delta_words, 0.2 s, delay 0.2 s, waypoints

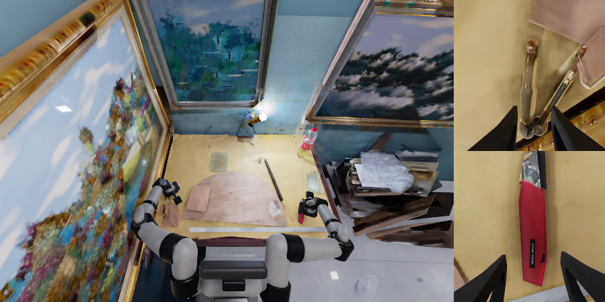R 510 1167 429, 5 98 19, 96 1 -27, 50. L -353 1165 549, -19 97 13, -79 -7 -62, 30. Camera 1223, 1 79 62, 100 -2 0

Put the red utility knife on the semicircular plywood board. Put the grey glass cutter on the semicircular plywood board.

R right 4 down 1 tipaway 0 close 1 L right 3 tipright 1 open 1
